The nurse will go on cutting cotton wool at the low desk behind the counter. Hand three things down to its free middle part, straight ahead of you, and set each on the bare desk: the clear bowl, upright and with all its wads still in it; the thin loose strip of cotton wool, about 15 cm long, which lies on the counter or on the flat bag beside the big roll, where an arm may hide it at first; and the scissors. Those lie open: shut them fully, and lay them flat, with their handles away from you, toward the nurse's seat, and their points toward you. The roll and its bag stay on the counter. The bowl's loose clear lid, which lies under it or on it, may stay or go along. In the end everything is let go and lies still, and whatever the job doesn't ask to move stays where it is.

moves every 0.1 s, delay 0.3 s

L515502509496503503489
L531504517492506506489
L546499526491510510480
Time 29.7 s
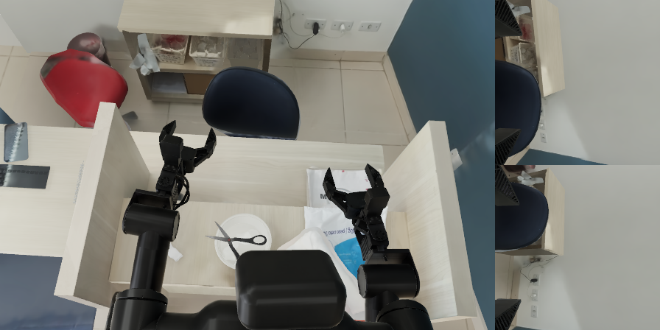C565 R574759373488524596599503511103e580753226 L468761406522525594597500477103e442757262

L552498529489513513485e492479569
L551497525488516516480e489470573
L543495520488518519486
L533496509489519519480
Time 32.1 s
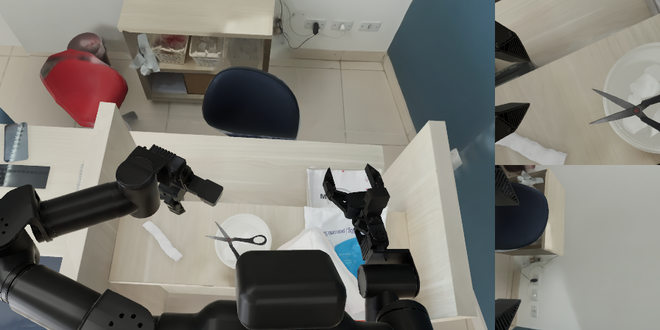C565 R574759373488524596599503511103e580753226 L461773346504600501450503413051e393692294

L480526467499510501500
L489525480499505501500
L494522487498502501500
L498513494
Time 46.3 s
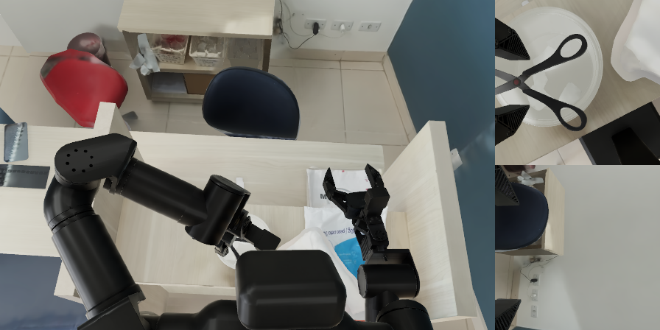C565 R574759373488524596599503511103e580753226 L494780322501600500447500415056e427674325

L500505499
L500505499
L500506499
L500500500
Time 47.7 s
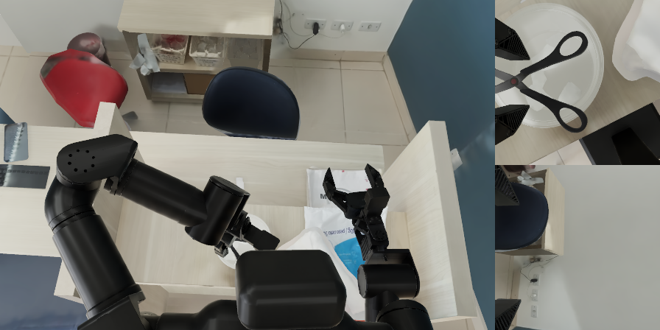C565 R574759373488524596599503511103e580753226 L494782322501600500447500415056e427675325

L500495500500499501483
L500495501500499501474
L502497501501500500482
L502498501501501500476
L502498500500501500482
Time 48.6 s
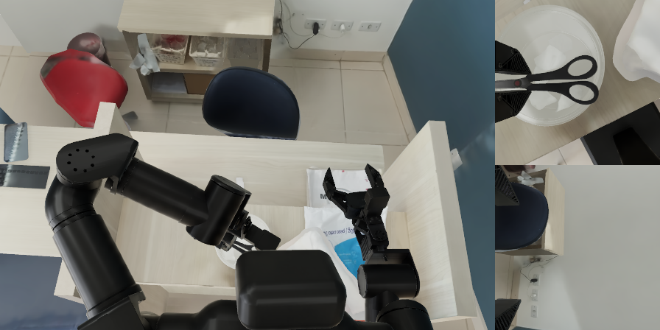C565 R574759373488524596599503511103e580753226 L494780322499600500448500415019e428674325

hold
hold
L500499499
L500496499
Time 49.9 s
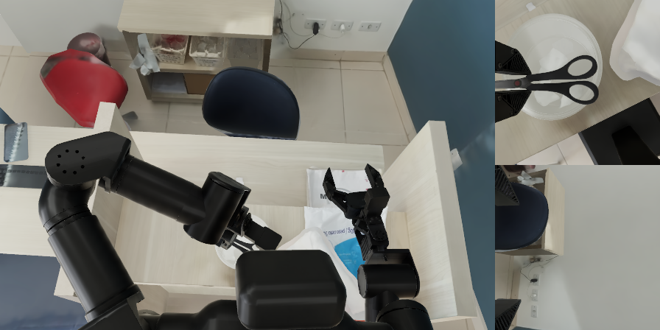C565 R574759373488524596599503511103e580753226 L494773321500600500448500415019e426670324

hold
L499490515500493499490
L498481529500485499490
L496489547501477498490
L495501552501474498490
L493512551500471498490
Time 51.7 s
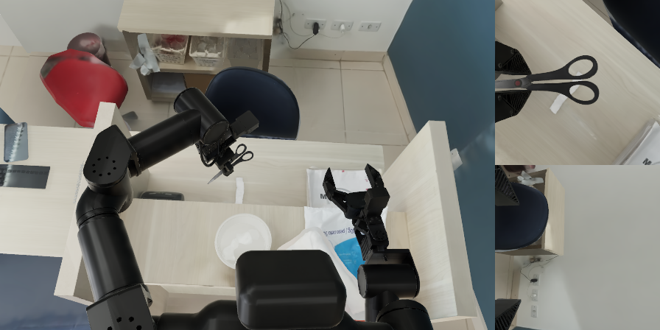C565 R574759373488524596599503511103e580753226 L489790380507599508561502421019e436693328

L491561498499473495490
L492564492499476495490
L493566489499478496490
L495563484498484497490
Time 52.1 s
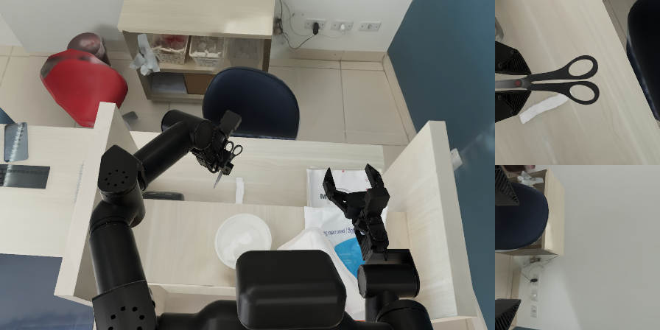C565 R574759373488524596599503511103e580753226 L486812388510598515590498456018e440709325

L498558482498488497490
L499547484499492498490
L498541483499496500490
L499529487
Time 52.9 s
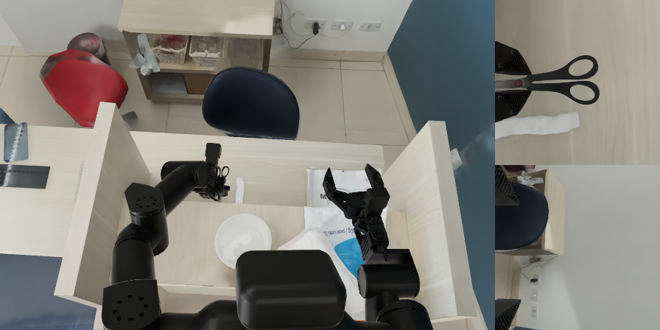C565 R574759373488524596599503511103e580753226 L483849382512598518599490488018e450729316

L500502498499500500522
L500501498500500500519
L499501499500500500509
L499501499
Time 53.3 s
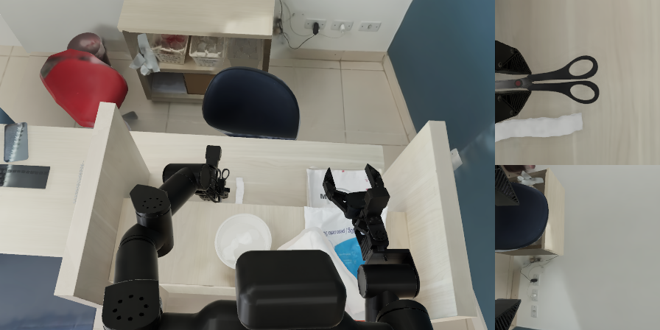C565 R574759373488524596599503511103e580753226 L483851381512598518599490488025e453730315

hold
hold
hold
hold
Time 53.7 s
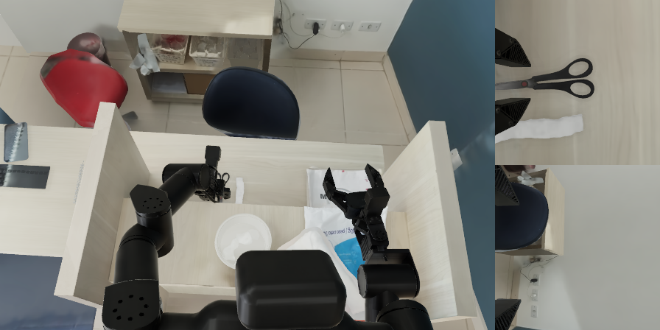C565 R574759373488524596599503511103e580753226 L483852381512598518599490488039e452730315

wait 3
L500481503500501500500
L500462506499503499500
L498444509498509494500
L496437507497515491500
L495440502497520488500
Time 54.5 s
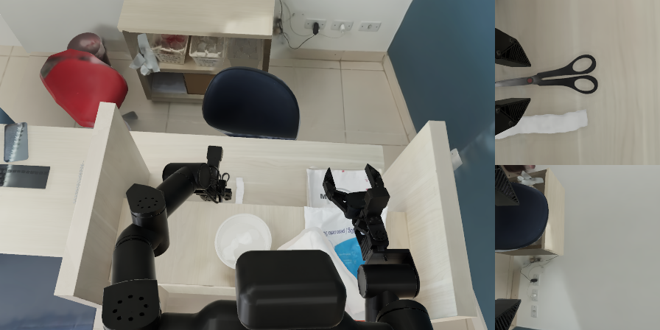C565 R574759373488524596599503511103e580753226 L484848380512598516599490486039e448728316

L495446497497522487500
L498446491494520486495
L503442490493517485495
L508440491491512485493e494475507
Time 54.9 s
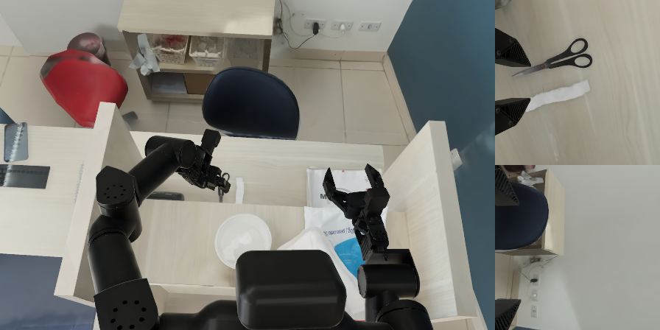C565 R574759373488524596599503511103e580753226 L484826378530595503590473464039e435717320

L510440489489510486500e501478508
L515440487488507485494
L516441485487506486500
L505450477485507486495
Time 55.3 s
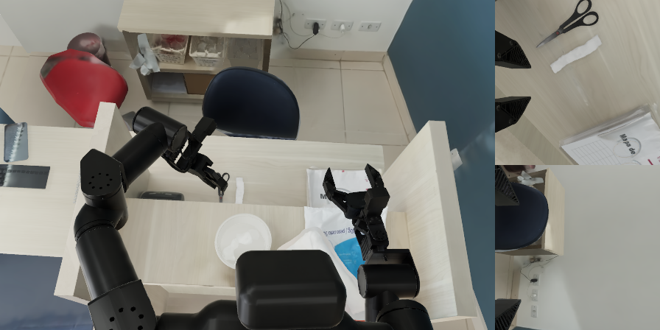C565 R574759373488524596599503511103e580753226 L486804371548585480571449452034e431706323

L498457470483508484500
L485478461484507485500
L477495456485506487500
L482507457487505488500
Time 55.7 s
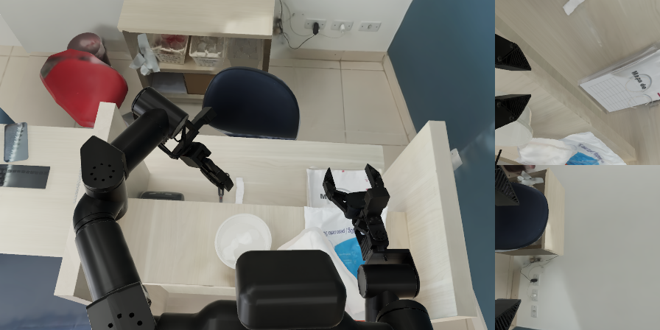C565 R574759373488524596599503511103e580753226 L492783362561568460554427458030e433699326

L492513461489505488500
L502512471492504491500
L507513480495502494500
L506506491498501496500
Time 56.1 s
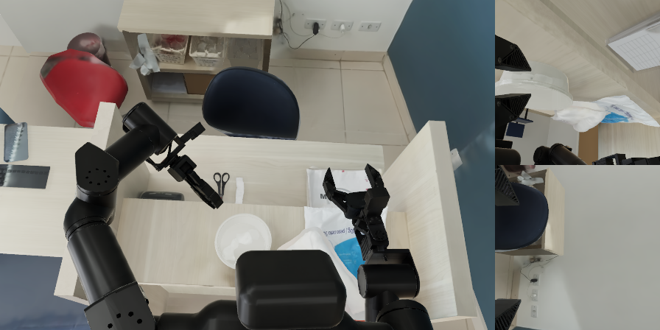C565 R574759373488524596599503511103e580753226 L485777346568543441533410472028e427701323

L502502497
hold
hold
hold
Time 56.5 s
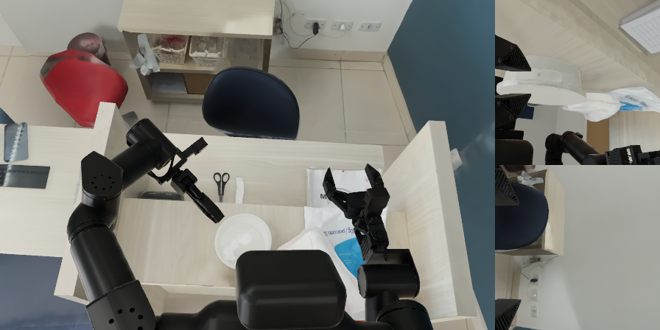C565 R574759373488524596599503511103e580753226 L487781337569531435523405479028e427707321

hold
L504501499499500499500
L507502497498500498500
L508503495498500497493
L507502495498500497493
L504501497499500498493
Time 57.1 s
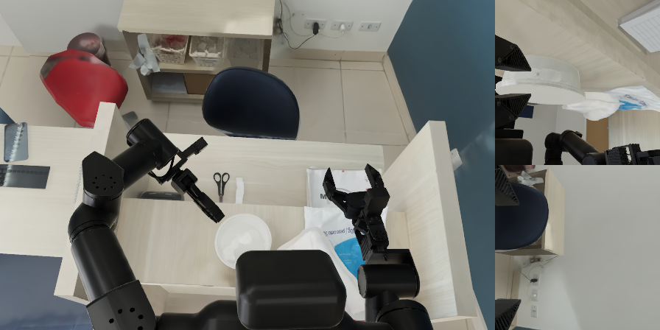C565 R574759373488524596599503511103e580753226 L487781337570530435522405480028e428708321

L503500499
hold
hold
hold
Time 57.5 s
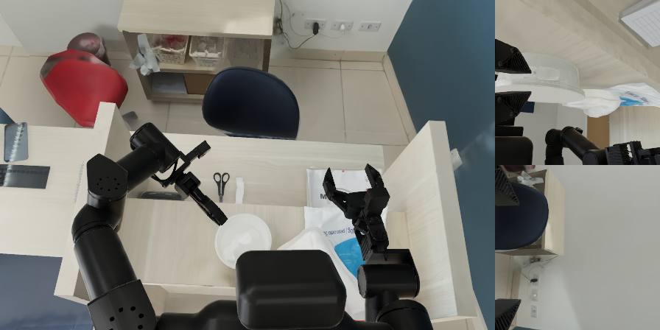C565 R574759373488524596599503511103e580753226 L489782335570527434519404482021e429709321

hold
L501500499500500500494
L501500499500500500494
L501500499499500500491
L500500500499499500493
L500501500500500500492
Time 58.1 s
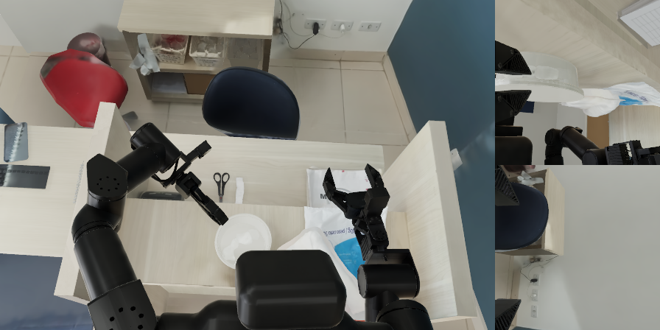C565 R574759373488524596599503511103e580753226 L490782335570526434519404481018e429709321

L500501500500500500495
hold
hold
hold
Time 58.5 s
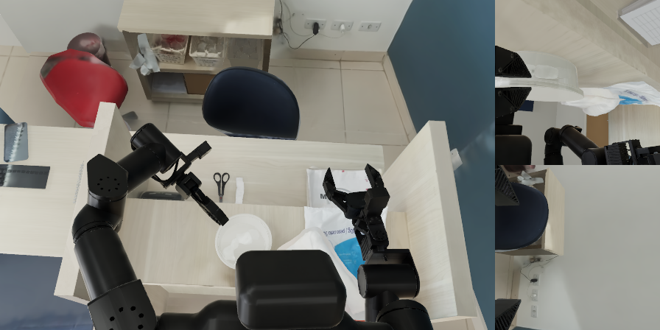C565 R574759373488524596599503511103e580753226 L490782335571526434519403482011e429710321

hold
L500500500
L500498500
L500496500
L499495501
L499493502
L498491503
L498490503
L499490503
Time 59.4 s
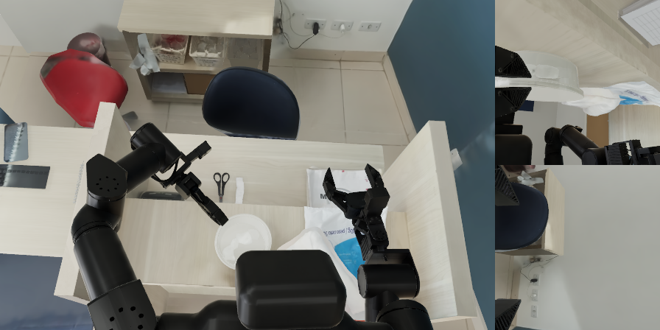C565 R574759373488524596599503511103e580753226 L490781335570526434519403483011e429709321

L500490502e497489502
L500493502e498491502
L498497501
hold
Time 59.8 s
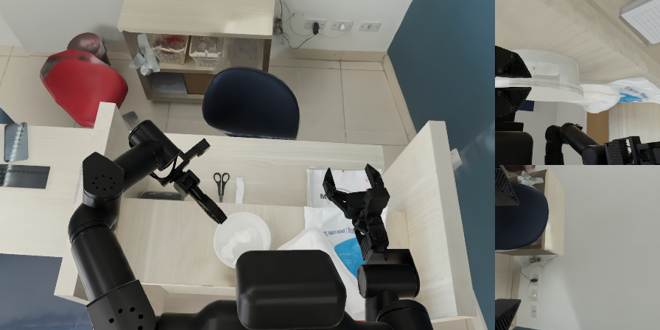C565 R574759373488524596599503511103e580753226 L489779335570526434519403483011e428708321

hold
hold
hold
hold
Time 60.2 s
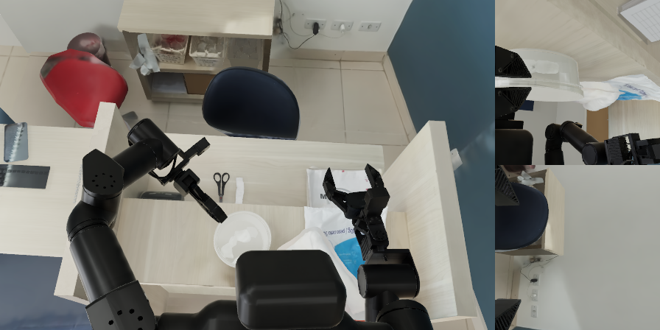C565 R574759373488524596599503511103e580753226 L489777336571526434519403482011e428706322

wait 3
L501504500499500499490
L501507499498500497490
L502510497497500497490
L502512497497500497490
L502510497497500497490
L501509497497500498490
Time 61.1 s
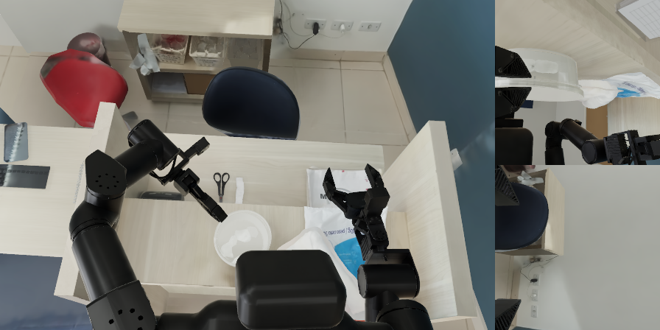C565 R574759373488524596599503511103e580753226 L489778336571523434516403484011e429707322

L501507497
L501505498
L501503498
L500502499
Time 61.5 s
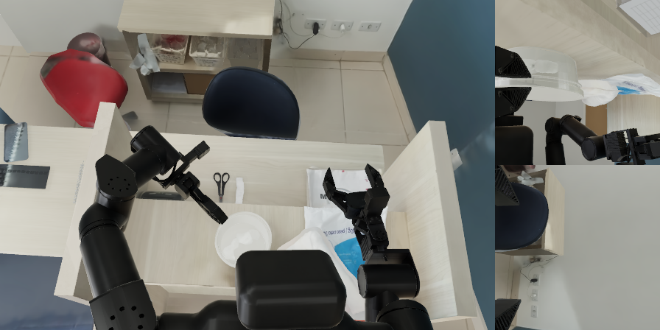C565 R574759373488524596599503511103e580753226 L490781336572518433513402487011e433711322

hold
hold
L500501498
hold
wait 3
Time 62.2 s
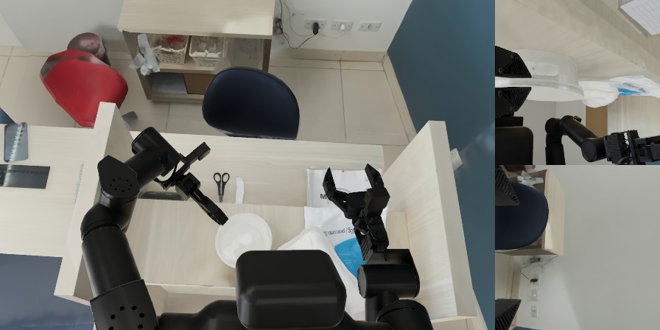C565 R574759373488524596599503511103e580753226 L490782335572518433513402488011e433712322

L500501500
L500502500
L499502502
L498501502
L498500502
L497500503
L497500503
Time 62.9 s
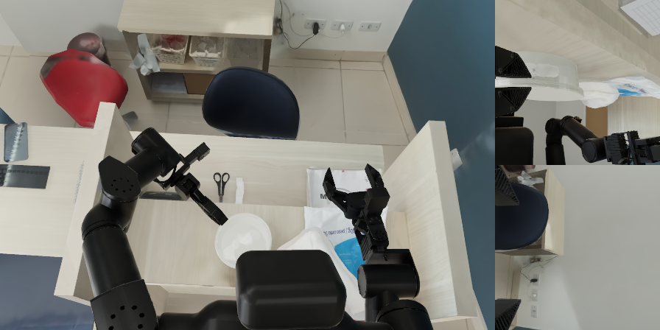C565 R574759373488524596599503511103e580753226 L490782335572518433513402488011e434713322

L498500503
hold
hold
hold
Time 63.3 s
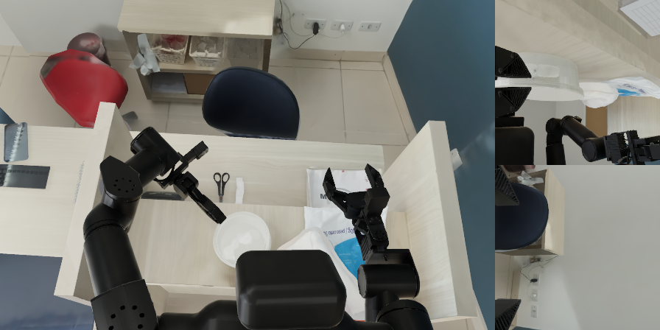C565 R574759373488524596599503511103e580753226 L488782337572518433513402488011e435713322

hold
L499499500
L498498501
L497494502
L497491503501500501490
L498487503502500502490
L499484503502500502490
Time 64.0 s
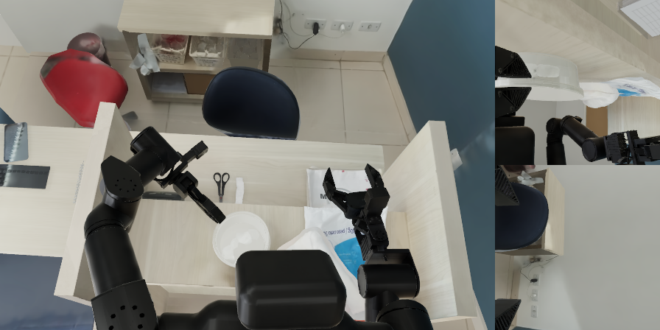C565 R574759373488524596599503511103e580753226 L488782337572518433513402488011e435713322

L500484503503500501490
L501487503503500501490
L500491503
L501494503
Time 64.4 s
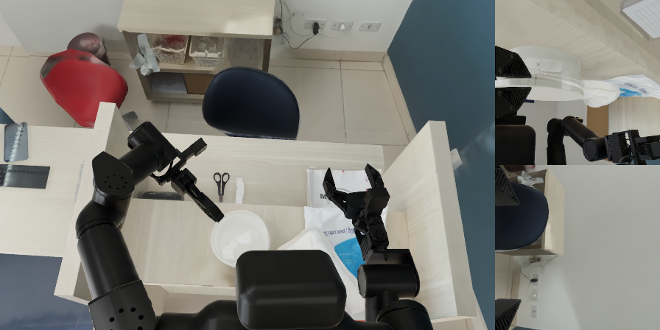C565 R574759373488524596599503511103e580753226 L487778337571521433516402486011e431709322

L501497502
L501497501
L501498501
L501498502
